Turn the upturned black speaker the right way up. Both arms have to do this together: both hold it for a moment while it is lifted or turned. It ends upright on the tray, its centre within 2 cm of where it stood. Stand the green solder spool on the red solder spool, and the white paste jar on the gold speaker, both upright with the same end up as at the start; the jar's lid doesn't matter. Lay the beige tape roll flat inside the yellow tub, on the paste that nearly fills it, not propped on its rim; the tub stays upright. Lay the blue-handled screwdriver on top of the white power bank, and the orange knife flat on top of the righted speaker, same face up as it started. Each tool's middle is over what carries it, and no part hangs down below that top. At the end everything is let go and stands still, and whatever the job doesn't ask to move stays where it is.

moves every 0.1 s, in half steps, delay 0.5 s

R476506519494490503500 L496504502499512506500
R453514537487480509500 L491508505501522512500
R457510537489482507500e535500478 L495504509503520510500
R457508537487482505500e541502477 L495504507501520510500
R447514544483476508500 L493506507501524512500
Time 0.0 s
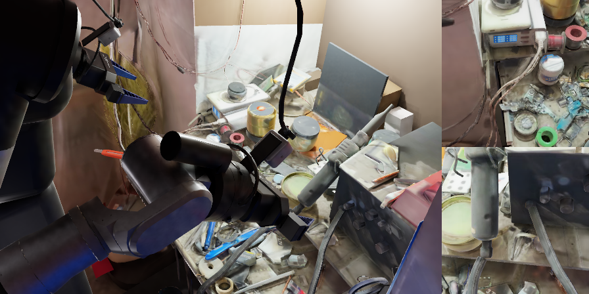C542 R532647381565557550561499421104e433605311 L457647465577556530538497407104e345587421

R455508539489480507500 L495504509503520510500
R459508538489480505500 L493506507503520510500
R449514540485478508500e545512507 L491508507501524512500
R457508537489482507500e548510506 L493508509503520510500
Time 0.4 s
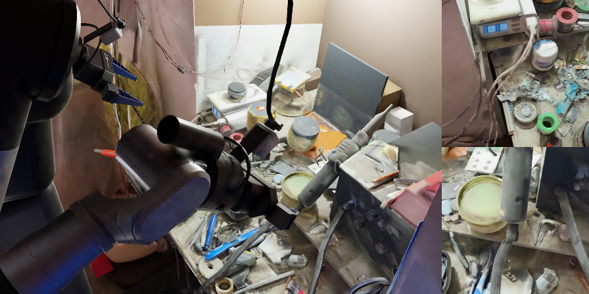C542 R524650387556565551570495429104e437605310 L456649465576563518524499403104e343585434

R458510535487480507500 L493508509503520510500
R447516540485476508500 L489510507500524514500
R457510539489480507500 L491508511503520512500
R457512537487482507500 L493506511503520510500
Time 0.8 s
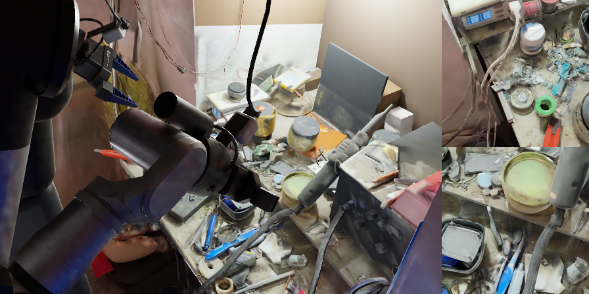C542 R514652396544574552580494441104e444607311 L454650466573568506508500400104e342581450

R449514540485478508500e550512538 L491510507501524512500
R455510537489480507500e551508528 L493508507501520510500
R458512533487480505500 L491508507501520512500
R447516540483478508500 L489510507500524514500
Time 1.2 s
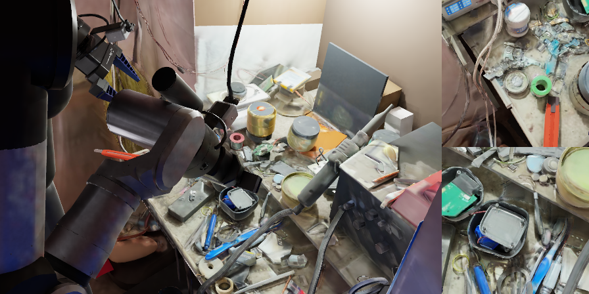C542 R505655403533580550588493454104e452610315 L453651467567574496493502400104e345574466

R455510537487482507500 L493508509503520510500
R458510535489482507500e550498540 L497504506502508504500
R449516538487480509500e559496547
R455514537487480505500
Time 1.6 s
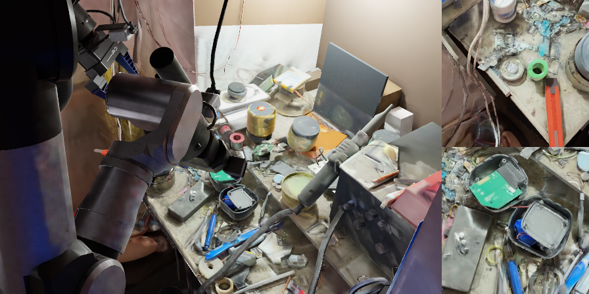C542 R495657410522586546594494467104e460612323 L451653468560579486477500403104e351568478

R451514539489484505500
R447516542489484505500e532492556
R449516540489486505500e538488555
R473510525494490501500
